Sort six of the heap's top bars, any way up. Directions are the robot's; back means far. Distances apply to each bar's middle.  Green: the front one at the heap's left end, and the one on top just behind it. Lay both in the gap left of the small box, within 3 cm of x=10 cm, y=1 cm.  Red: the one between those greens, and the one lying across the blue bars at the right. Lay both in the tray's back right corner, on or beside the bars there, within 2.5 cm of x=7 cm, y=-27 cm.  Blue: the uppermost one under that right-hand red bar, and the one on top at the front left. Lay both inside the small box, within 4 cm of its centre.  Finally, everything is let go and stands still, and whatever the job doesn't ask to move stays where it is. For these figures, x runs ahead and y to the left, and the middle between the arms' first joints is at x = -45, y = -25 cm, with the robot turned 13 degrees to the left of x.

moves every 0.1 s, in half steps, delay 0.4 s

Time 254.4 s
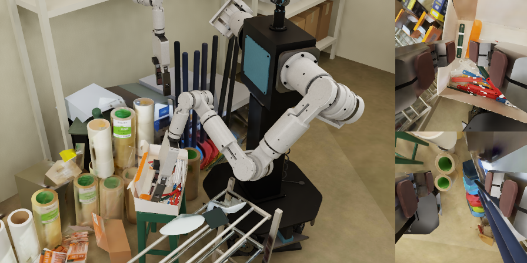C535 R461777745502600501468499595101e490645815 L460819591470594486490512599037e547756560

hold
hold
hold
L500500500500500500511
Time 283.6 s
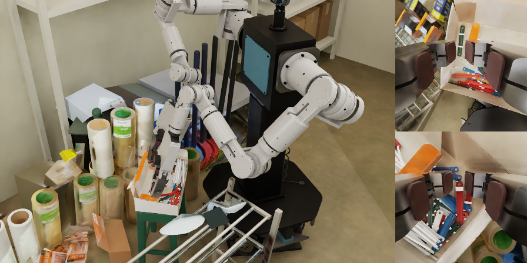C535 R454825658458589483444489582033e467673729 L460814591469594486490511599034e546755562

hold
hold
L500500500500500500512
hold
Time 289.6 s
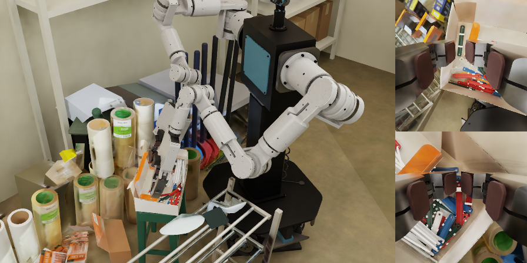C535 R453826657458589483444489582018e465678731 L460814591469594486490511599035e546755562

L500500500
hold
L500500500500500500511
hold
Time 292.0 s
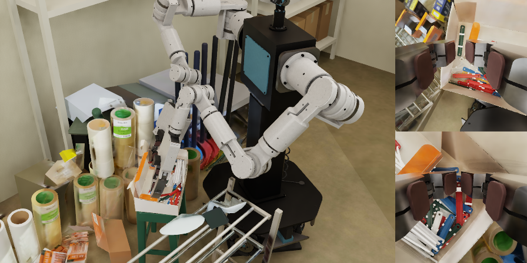C535 R453826657458589483444489582018e465678731 L460814591469594486490511599035e546755562

hold
hold
L498500499500500500511
hold
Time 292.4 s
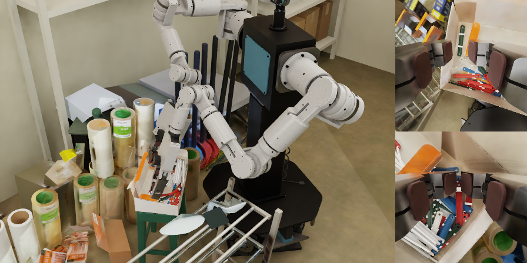C535 R453826657458589483444489582018e465678731 L460814591469594486490511599039e546755562

hold
L502500501500500500511
hold
hold
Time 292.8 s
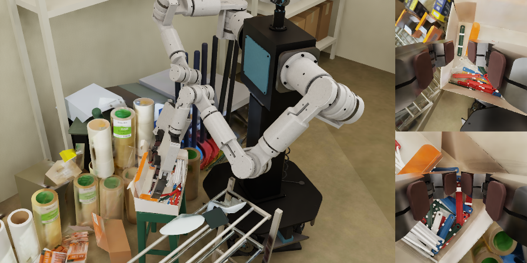C535 R453826657458589483444489582018e465678731 L460814591469594486490511599032e546755562

L500500500500500500511
hold
hold
L500500500500500500511
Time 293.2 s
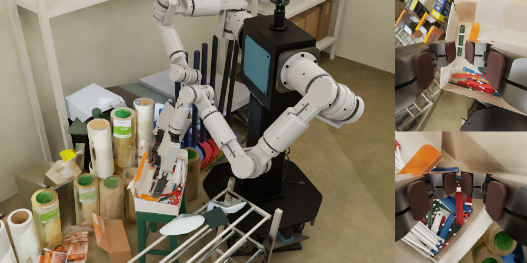C535 R453826657458589483444489582018e465678731 L460814591469594486490511599034e546755562

hold
hold
L500500500500500500511
hold
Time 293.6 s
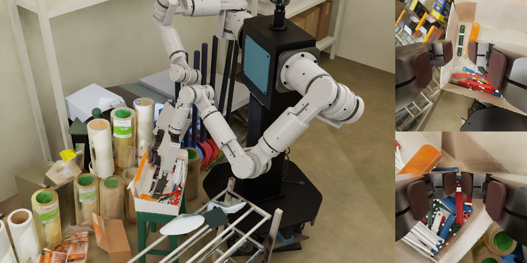C535 R453826657458589483444489582018e465678731 L460814591469594486490511599038e546755562

hold
L500500500500500500512
hold
R500498500500500500517
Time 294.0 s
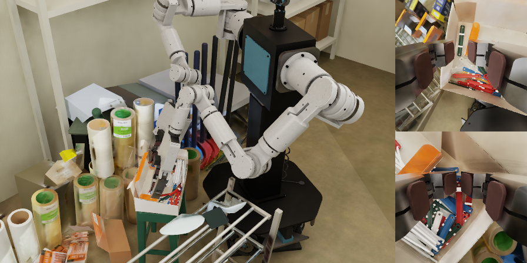C535 R453826657458589483444489582018e465678731 L460814591469594486490511599031e546755562

R498496499500500500517 L500500500500500500510
R496494499510494497506
R496494499518488496500
R495494496511494498500 L498500499500500500512
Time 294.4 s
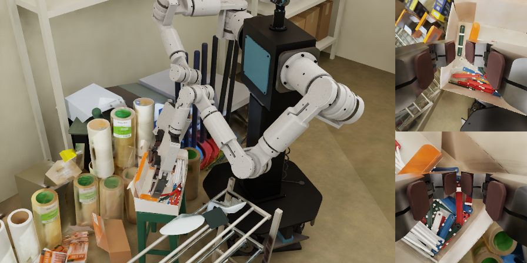C535 R453825657458589483444489582022e465678731 L460814591469594486490511599035e546755562

R499498497e496514505
Re493514508
L502500501500500500511
hold
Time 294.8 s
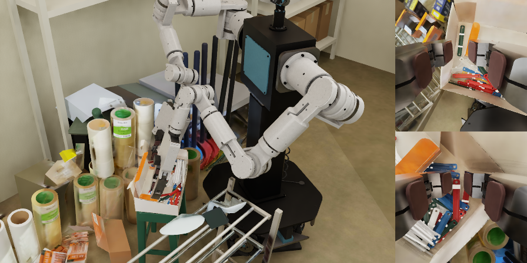C535 R453825659461591489441484580033e466678730 L460814591469594486490511599038e546755562

hold
L498500499500500500511
hold
hold
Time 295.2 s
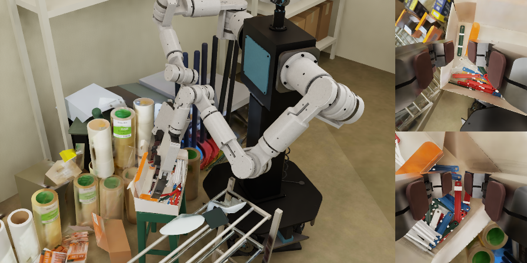C535 R453825658461591489441484579034e465679730 L460814591469594487490511599033e546755562

L501500498500500500511
hold
hold
L500500500500500500511
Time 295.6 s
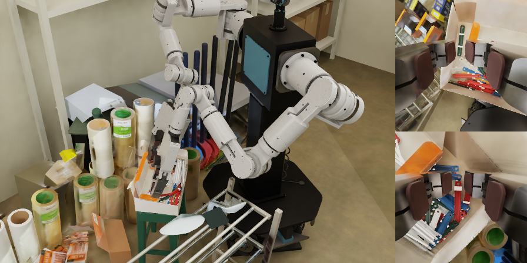C535 R453825658461591489441484579034e465679730 L460814591469594487490511599035e546755562

hold
hold
L500500500500500500511
hold
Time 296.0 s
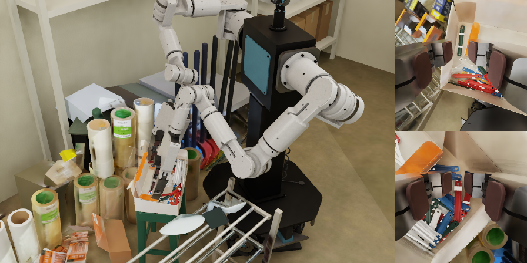C535 R453825658461591489441484579034e465679730 L460814591469594487489511599038e546755562

hold
L500500500500500500511
hold
hold
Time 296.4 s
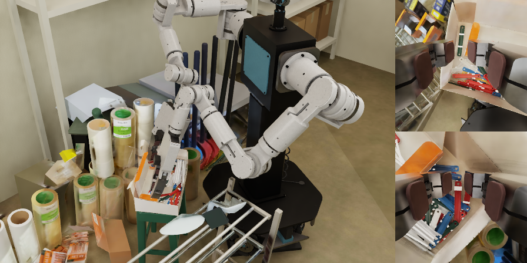C535 R453825658461591489441484579034e465679730 L460814591469594487489511599032e546755562

L500500500500500500512
hold
hold
L500500500500500500510
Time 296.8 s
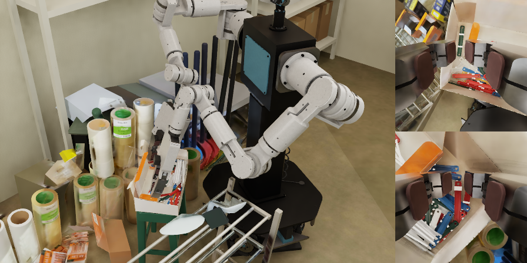C535 R453825658461591489441484579034e465679730 L460814591469594487490511599034e546755562

hold
hold
L500500500500500500512
hold
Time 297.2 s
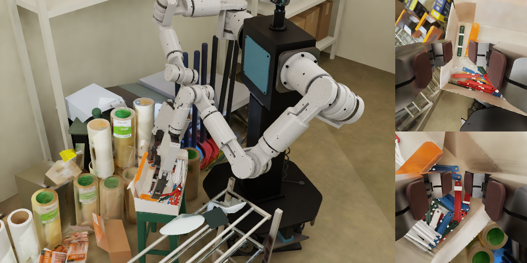C535 R453825658461591489441484579034e465679730 L460814591469594487490511599038e546755562

hold
L500500500500500500511
hold
hold
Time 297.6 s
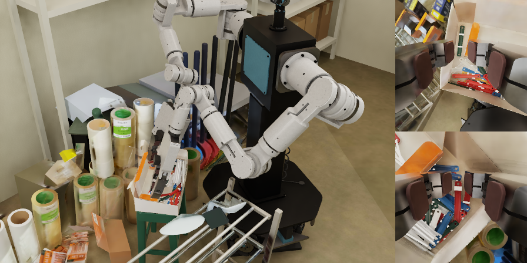C535 R453825658461591489441484579034e465679730 L460814591469594487490511599033e546755562

L500500500500500500511
hold
hold
L500500500500500500511
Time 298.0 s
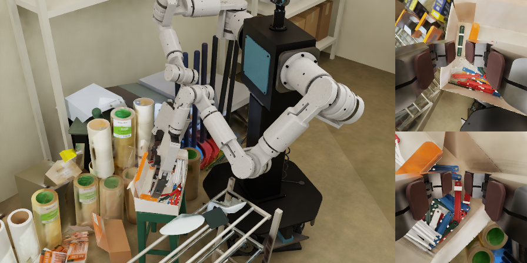C535 R453825658461591489441484579034e465679730 L460814591469594487490511599035e546755562

hold
hold
L500500500500500500511
hold
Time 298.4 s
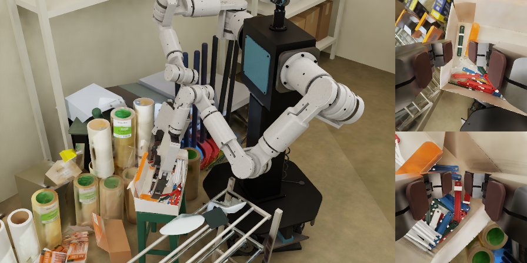C535 R453825658461591489441484579034e465679730 L460814591469594487490511599038e546755562

hold
L500500500500500500511
hold
hold
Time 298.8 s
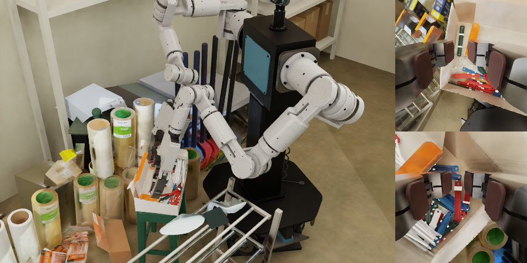C535 R453825658461591489441484579034e465679730 L460814591469594487490511599032e546755562

L500500500500500500511
hold
hold
L502500501500500500512
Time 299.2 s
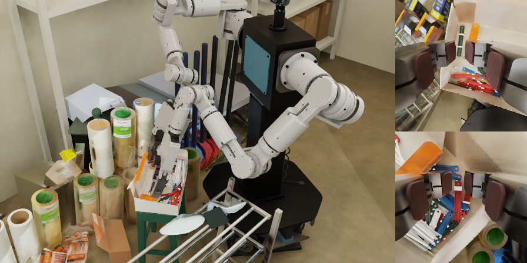C535 R453825658461591489441484579034e465679730 L460814591469594487490511599034e546755562

hold
hold
L498500499500500500511
hold
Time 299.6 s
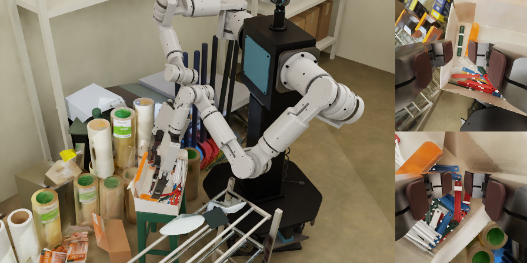C535 R453825658461591489441484579034e465679730 L460814591469594487490511599038e546755562

hold
L499500502500500500511
L499500502
L500500500
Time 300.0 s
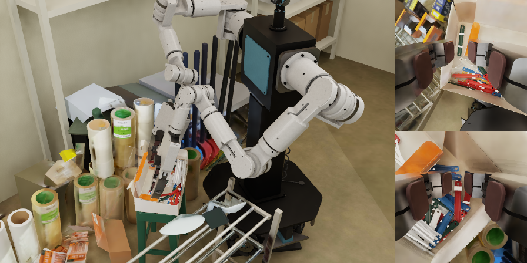C535 R453825658461591489441484579034e465679730 L460814591469594487490511599032e546755562

L502500501500500500511
hold
hold
L500500500500500500511
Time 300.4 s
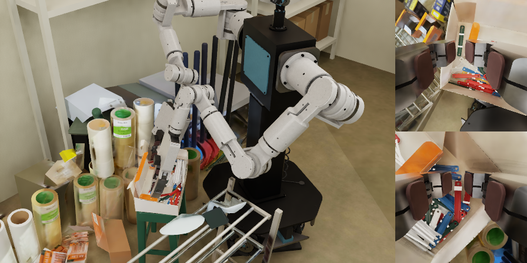C535 R453825658461591489441484579034e465679730 L460814591469594487490511599034e546755562

hold
hold
R499502497501500504500 L498500499500500500511
R499502497500502511500 L500500500
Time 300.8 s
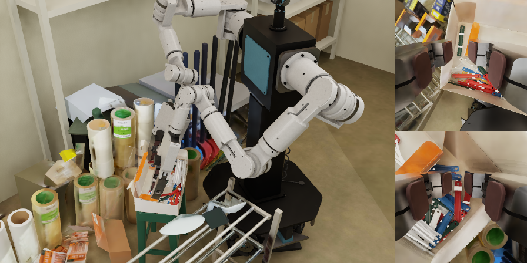C535 R453825658461591489441484579034e465679730 L460814591469594487490511599038e546755562

R501500498502502507500
L500500500500500500512
Re496506505
Re495506507
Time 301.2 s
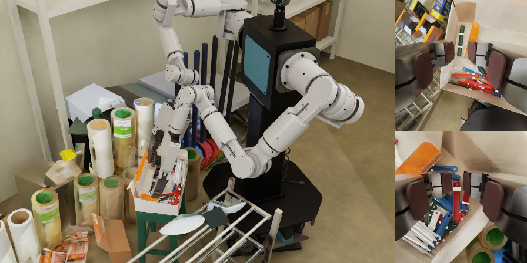C535 R453825658458590490442482580033e466679729 L460814591469594487490511599031e546755562

L500500500500500500511
hold
hold
L500500500500500500511
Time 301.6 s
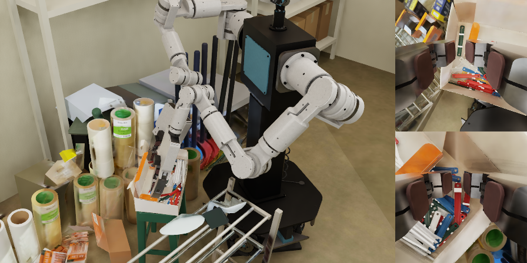C535 R453825657456589490442480579033e467680726 L460814591469594487490511599035e546755562

hold
hold
L500500500500500500511
hold
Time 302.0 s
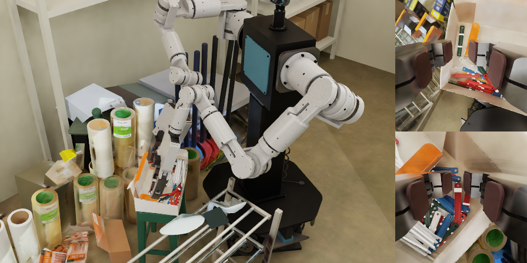C535 R453825657456589490442481579033e467680726 L460814591469594487490511599039e546755562

hold
L500500500500500500511
hold
hold
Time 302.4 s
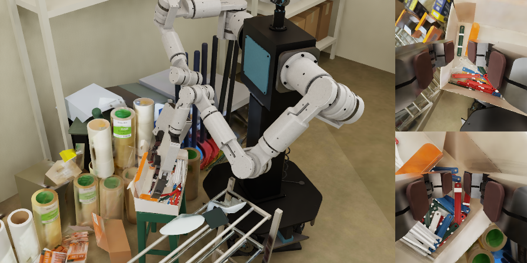C535 R453825657456589490442481579033e467680726 L460814591469594487490511599032e546755562

L500500500500500500511
hold
hold
L500500500500500500511
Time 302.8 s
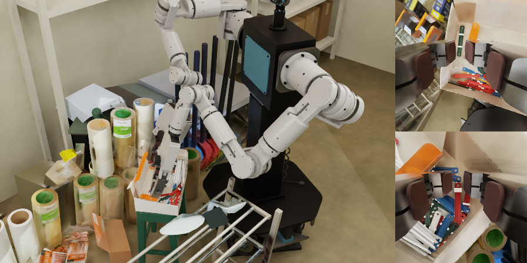C535 R453825657456589490442481579033e467680726 L460814591469594487490511599034e546755562

hold
hold
L500500500500500500511
hold
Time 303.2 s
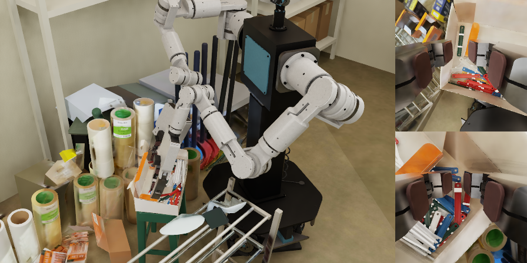C535 R453825657456589490442481579033e467680726 L460814591469594487490511599038e546755562

hold
L500500500500500500512
R499502502
R499504504
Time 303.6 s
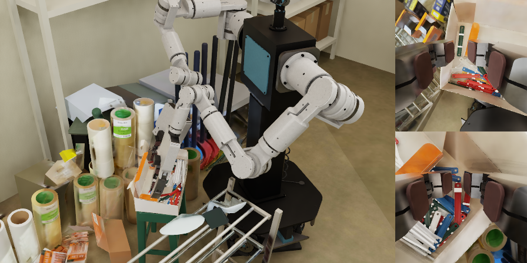C535 R453825657456589490442481579033e467680726 L460814591469594487490511599031e546755562

L500500500500500500510
R500502500
hold
L500500500500500500512
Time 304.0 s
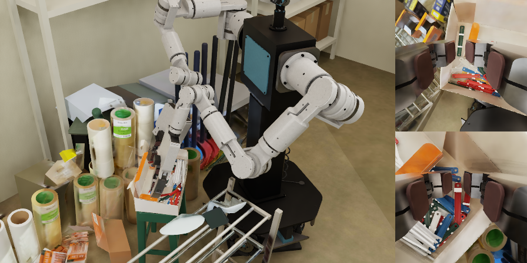C535 R453825657456589490442481579033e467680726 L460814591469594487490511599035e546755562

R500498500
R502496501
L500500500500500500511
hold
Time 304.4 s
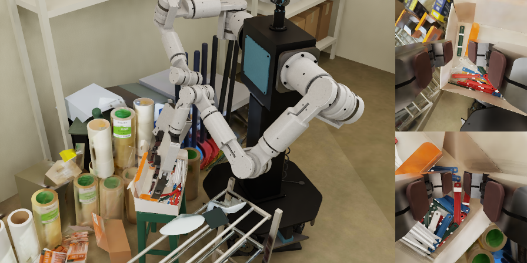C535 R453825657456589490442481579033e467681727 L460814591469594487490511599038e546755562

hold
L500500500500500500511
hold
hold
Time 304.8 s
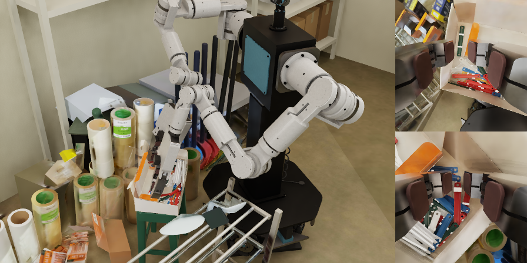C535 R453825657456589490442481579033e467681727 L460814591469594487490511599033e546755562

L500500500500500500511
hold
hold
L500500500500500500511
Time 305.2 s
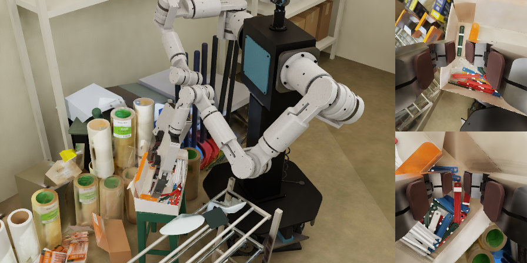C535 R453825657456589490442481579033e467681727 L460814591469594487490511599035e546755562

hold
hold
L500500500500500500511
hold
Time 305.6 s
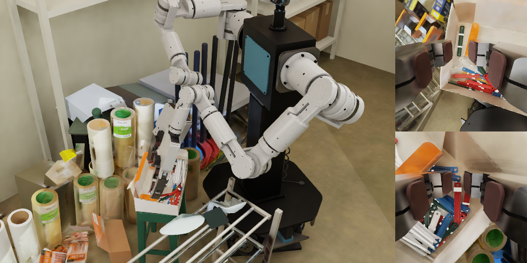C535 R453825657456589490442481579033e467681727 L460814591469594487490511599038e546755562

hold
L502500501500500500511
hold
hold
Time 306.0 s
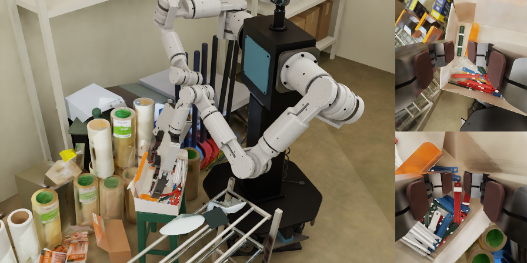C535 R453825657456589490442481579033e467681727 L460814591469594487490511599032e546755562

L500500500500500500511
hold
hold
L500500500500500500512
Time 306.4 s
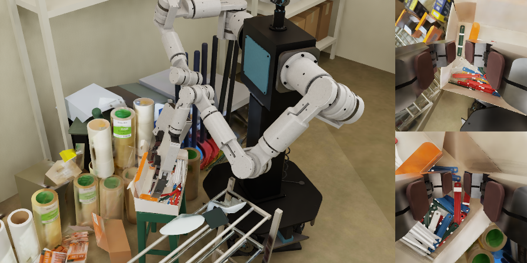C535 R453825657456589490442481579033e467681727 L460814591469594487490511599034e546755562

hold
hold
L500500500500500500511
hold
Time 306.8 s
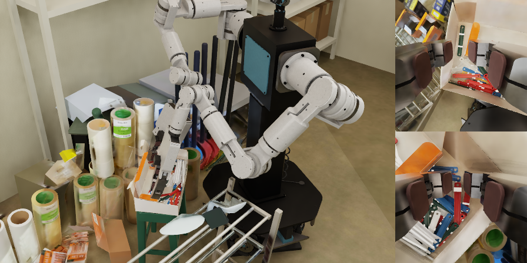C535 R453825657456589490442481579033e467681727 L460814591469594487490511599038e546755562

hold
L500500500500500500511
hold
hold
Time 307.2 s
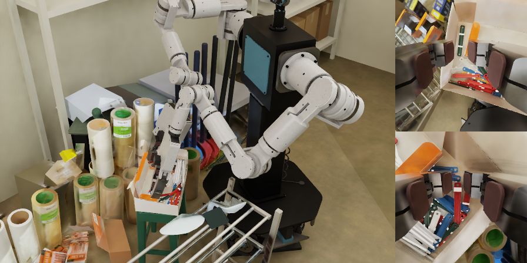C535 R453825657456589490442481579033e467681727 L460814591469594487490511599033e546755562

L500500500500500500511
hold
hold
L500500500500500500511
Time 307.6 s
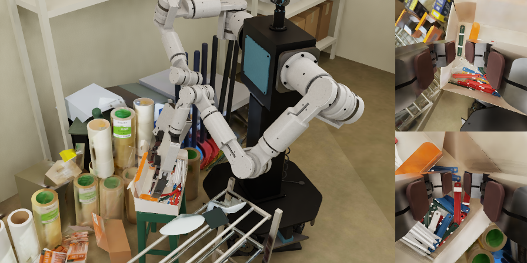C535 R453825657456589490442481579033e467681727 L460814591469594487490511599035e546755562

hold
hold
L499500502500500500511
R500500500500500500496
